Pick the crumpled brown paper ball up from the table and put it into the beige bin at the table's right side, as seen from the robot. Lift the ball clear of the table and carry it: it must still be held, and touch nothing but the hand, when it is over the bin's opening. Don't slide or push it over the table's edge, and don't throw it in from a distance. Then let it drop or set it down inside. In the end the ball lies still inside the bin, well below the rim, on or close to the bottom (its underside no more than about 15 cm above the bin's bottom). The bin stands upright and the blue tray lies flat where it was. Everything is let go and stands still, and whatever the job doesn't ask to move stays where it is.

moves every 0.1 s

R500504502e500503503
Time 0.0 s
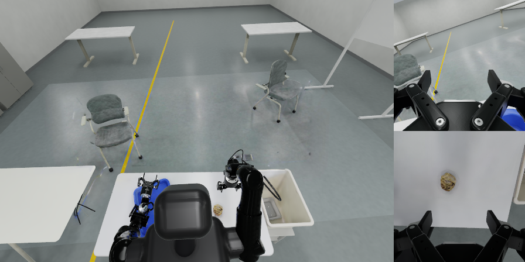C546 R542755363502600501400502496087e546643327 L408784414504502600405471505088e409745303

R498514506e499510510
R496531511501501500500e497521519
R492550517503501500500e496536530
R489570518503503500500e495551538
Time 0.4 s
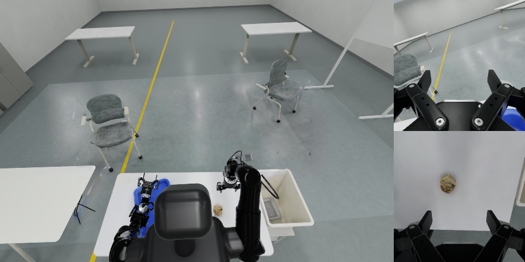C546 R541762364502600502400502497087e545648330 L408784414504502600405471505088e409745303

R485589516504504501500e495567542
R481604510504506501500e495581543
R477614501504508502500e496591539
R475618491503510503500e497597532
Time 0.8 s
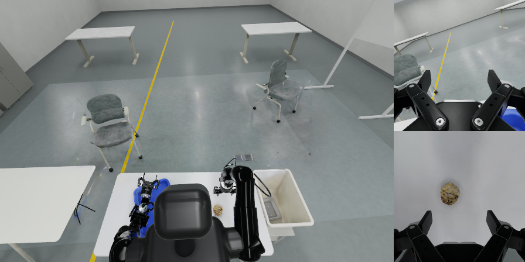C546 R538783367501600504400501500087e544664340 L408784414504502600405471505088e409745303

R474615481503511503500e498598523
R475606474502512503500e499593514
R479591471501512502500e499581507
R483570474501510502500e500564502
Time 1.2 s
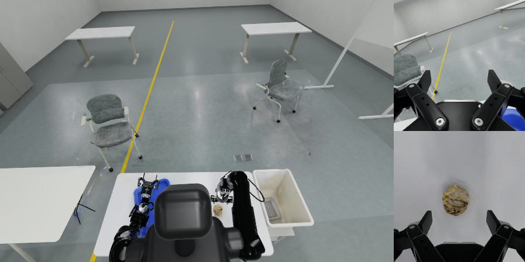C546 R532807363499600506400499508087e544683345 L408784414504502600405471505088e409745303

R488548481501507501500e500544500
R492531487500505501500
R495519493500503501500
R497511496
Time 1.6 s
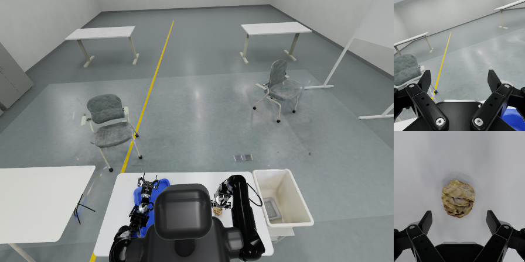C546 R531816359499600506401498513087e544692345 L408784414504502600405471505088e409745303

R498507498
R498504499
R499502500
hold
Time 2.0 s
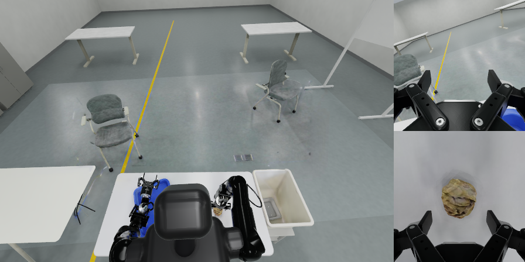C546 R530817358498600506401498514087e544694344 L408784414504502600405471505088e409745303

hold
R500498501
R500498501
R500498501
R500498501
R500498501
hold
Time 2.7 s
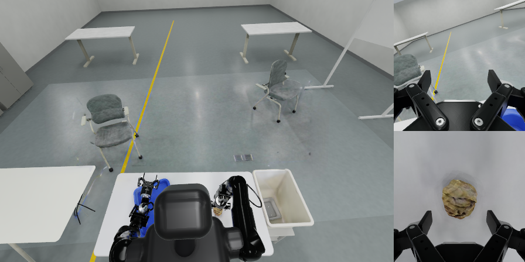C546 R530817359498600506401497514087e544694344 L408784414504502600405471505088e409745303

hold
hold
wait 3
R500507501
R500513503
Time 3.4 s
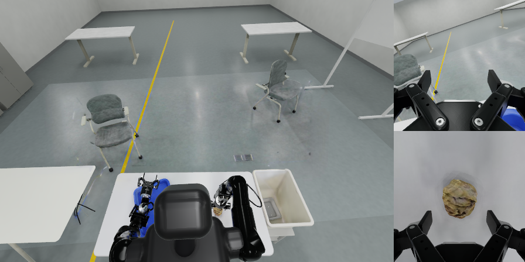C546 R530817359498600506401497514087e544694344 L408784414504502600405471505088e409745303

R500515503
R499520502
R499522502e505525496
R499524502e506528494
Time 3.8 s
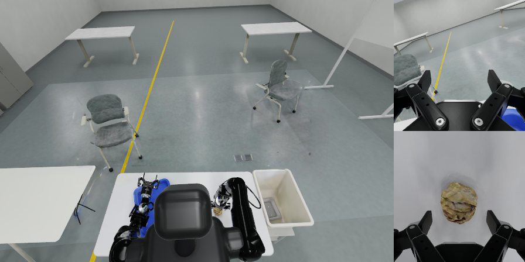C546 R530821360499600506401498514087e544698344 L408784414504502600405471505088e409745303

R498521502
R499522502
R499523502
R499521501
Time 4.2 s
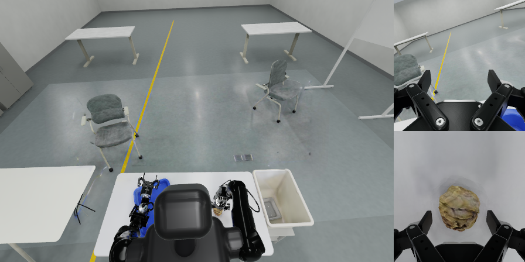C546 R530826360499600506401498514087e545703343 L408784414504502600405471505088e409745303

R498520500e505524493
R498519500e506523492
R498516500
R499513500
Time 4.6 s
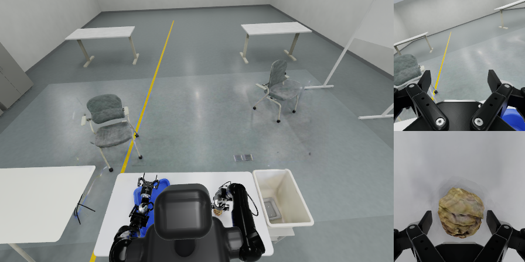C546 R529830360498600506401498513087e545707341 L408784414504502600405471505088e409745303

R501510500500501499495
R501507500500501499495
R500505499500500500492
R499503499500500500492
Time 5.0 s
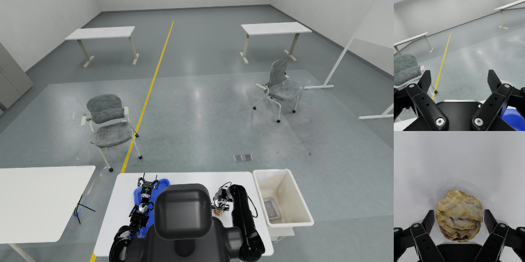C546 R530831361499600506401498514079e546709341 L408784414504502600405471505088e409745303

R498503499500500500492
R498502499500500500492
R499501499500500500492
R499500500500500500492
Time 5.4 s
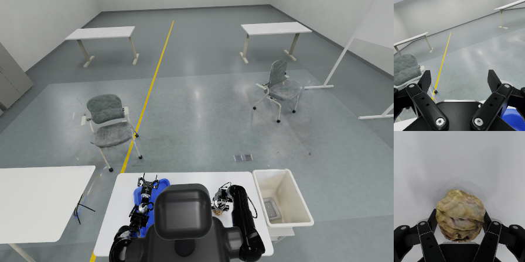C546 R530832360499600506401498514068e546710340 L408784414504502600405471505088e409745303

R500500500500500500492
R500500500500500500492
R500499500500500500492
R500499500500500500492
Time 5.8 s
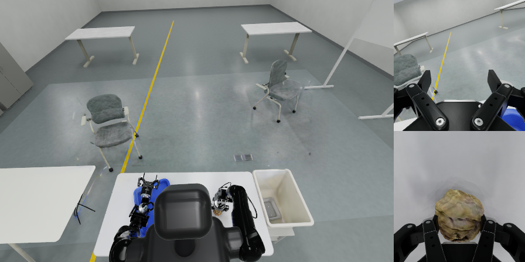C546 R530832360499600506401498514058e546710340 L408784414504502600405471505088e409745303

R500499500500500500492
R500499500500500500492
R500499500500500500492
R500499500500500500495
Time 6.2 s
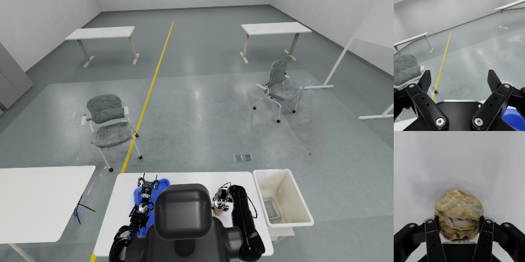C546 R529832360499600506401498514055e546710340 L408784414504502600405471505088e409745303

R501500501501500500495
R501494502501500500506
R501488502
R504472502e516473506
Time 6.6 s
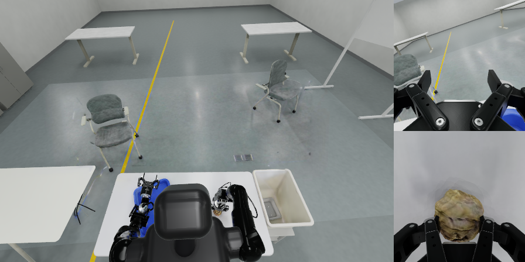C546 R529830360499600506401498514055e546708341 L408784414504502600405471505088e409745303

R508458502e522460508
R515444504
R521435505
R525434506
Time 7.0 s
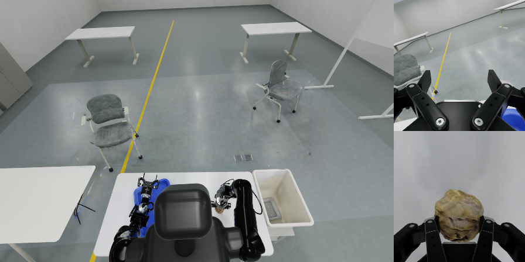C546 R533819361499600506401499514055e551698343 L408784414504502600405471505088e409745303

R527436506
R523448504
R520459502
R514472501
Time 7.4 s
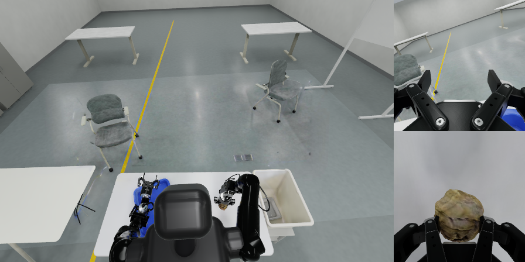C546 R538807362499600507401498514055e557687343 L408784414504502600405471505088e409745303

R509482501
R506489500
R504493500
R503496500
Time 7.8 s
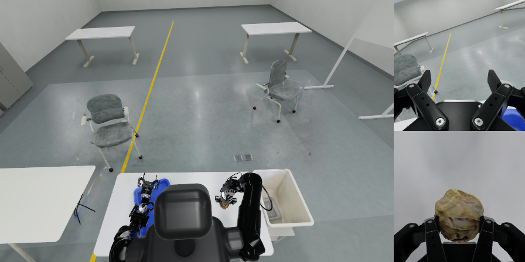C546 R539804362499600507401498514055e559684342 L408784414504502600405471505088e409745303

R502498500
R502499500
hold
hold
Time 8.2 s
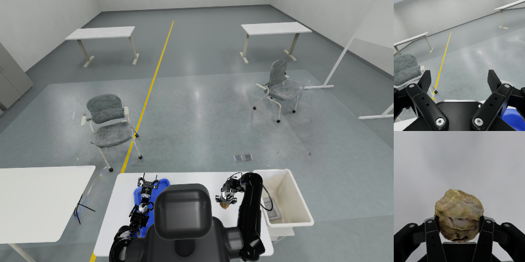C546 R540803362499600507401498514055e560683342 L408784414504502600405471505088e409745303

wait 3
R503502502500501500500e500502500
R514506506501505499500e503505499
R531511513502511497500e506510498
R552517519504517496500e511516497
R577521525506523493500e516521495
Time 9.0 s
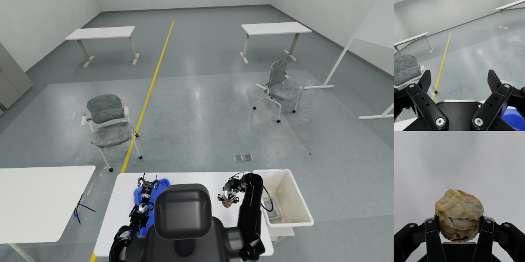C546 R546805365502600508402500521055e561685342 L408784414504502600405471505088e409745303

R602522529509528491500e520526492
R625521531512531488500e524530489
R604515524510525490500e519525491
R620510523512526487500e521527488
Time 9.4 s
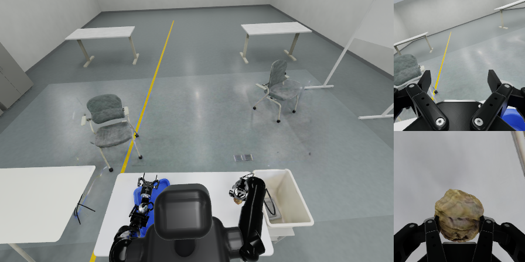C546 R570810373512598514409505541055e565691340 L408784414504502600405471505088e409745303

R635503521514525485500e523529485
R612500516512520487500e519524487
R626492514515520485500e522526484
R634482513517518482500e523526481
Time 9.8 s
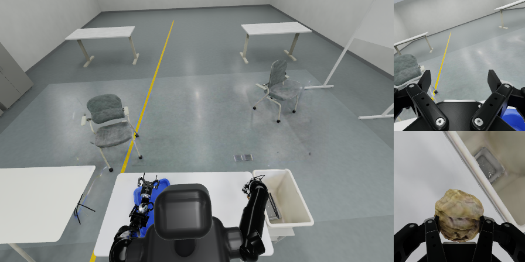C546 R597811378525595521419509557055e570696337 L408784414504502600405471505088e409745303

R610483510514514485500e519522484
R617473510515513483500e520523482
R617464510516510482500e521523480
R618455510517508481500e522523478
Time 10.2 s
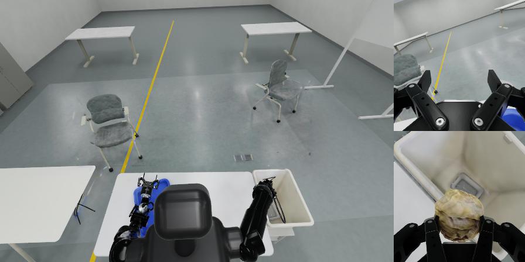C546 R624806382540587528427512567055e575701333 L408784414504502600405471505088e409745303

R610450510517505481500e521521477
R595450511516502482500e519519478
R576455510513500485500e516516480
R556464509510499488500e513512484
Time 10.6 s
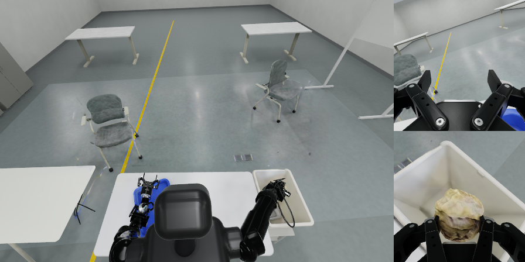C546 R646795384552577537431513571055e579706329 L408784414504502600405471505088e409745303

R537474506507499492500e509508489
R523483504504499495500
R514490502503499497500
R509494501
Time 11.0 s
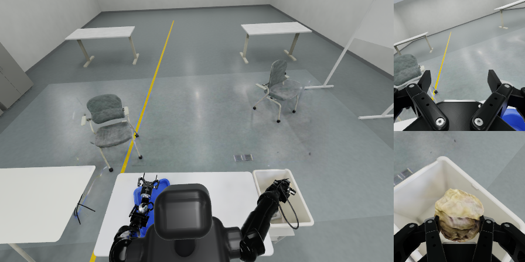C546 R652791386555573540431513571055e581707327 L408784414504502600405471505088e409745303

R505496500
R504498500
R502498500
hold
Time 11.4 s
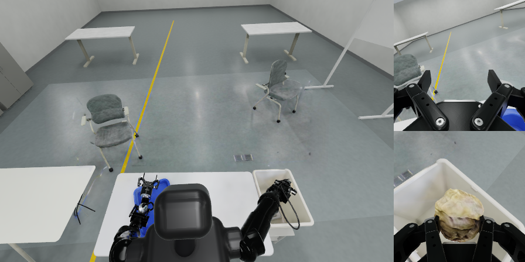C546 R654790386556572541431513571055e581707327 L408784414504502600405471505088e409745303

hold
hold
R499501500
R498501501
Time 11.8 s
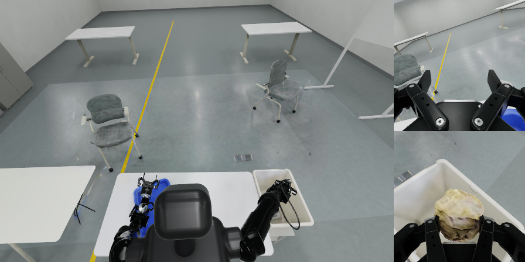C546 R654790386556572542431513571055e581707326 L408784414504502600405471505088e409745303

hold
hold
hold
hold
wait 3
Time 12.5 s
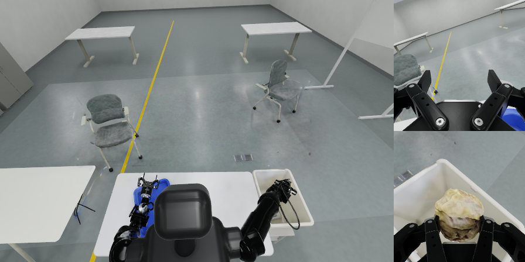C546 R654790386556572541431513571055e581707327 L408784414504502600405471505088e409745303

hold
R500500500500500500532
R501500499500500500532
R501500499500500500522
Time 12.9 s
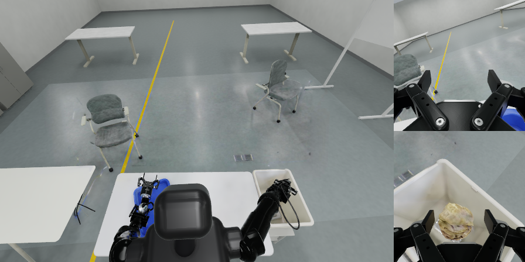C546 R653790386556572542431512571083e581707327 L408784414504502600405471505088e409745303

R501500499500500500505
hold
hold
hold
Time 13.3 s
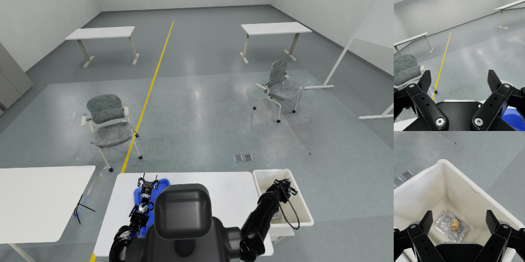C546 R653790386556572542431512571086e581707327 L408784414504502600405471505088e409745303

R497492496
R494484494
R489469490
R484455488
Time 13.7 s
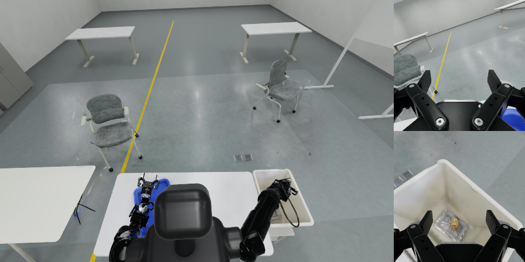C546 R652787385556572541431513571086e580700329 L408784414504502600405471505088e409745303

R481451486
R480451485
R482460487
R485468489
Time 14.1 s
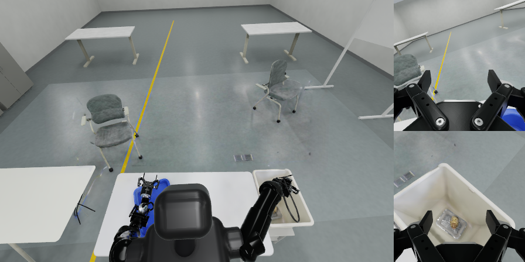C546 R649776382556572541431513571086e579685332 L408784414504502600405471505088e409745303

R489478492
R493485494
R496491496
R498494498
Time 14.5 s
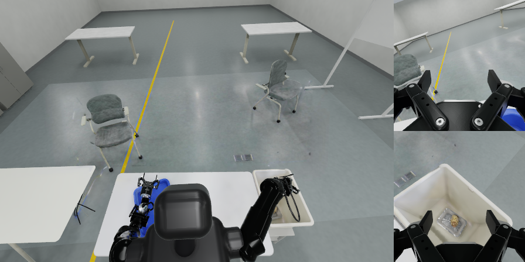C546 R647773381556572541431513571086e579679332 L408784414504502600405471505088e409745303

R499496499
R499497499
R499498500
hold
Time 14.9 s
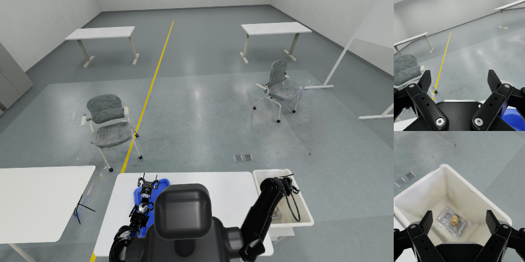C546 R646772381556572541431512571086e579678332 L408784414504502600405471505088e409745303

hold
hold
hold
hold
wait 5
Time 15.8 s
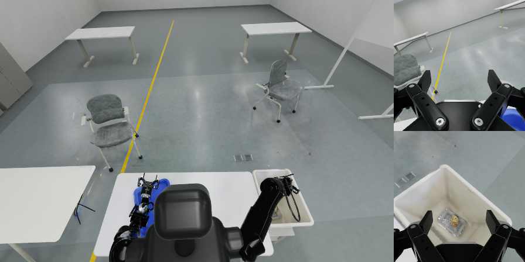C546 R647772381556572542431513571086e579678332 L408784414504502600405471505088e409745303

hold
hold
hold
hold
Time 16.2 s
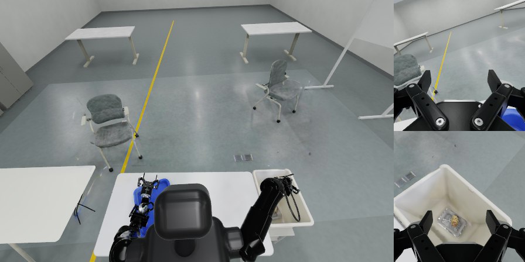C546 R647772381556572542431512571086e579678332 L408784414504502600405471505088e409745303

hold
hold
hold
hold
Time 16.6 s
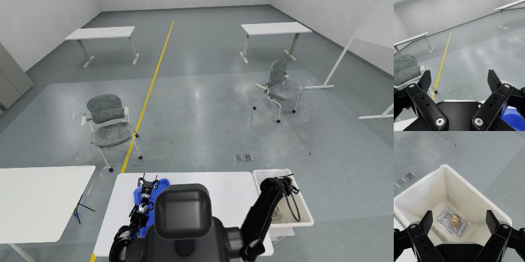C546 R647772381556572542431512571086e578678332 L408784414504502600405471505088e409745303

done
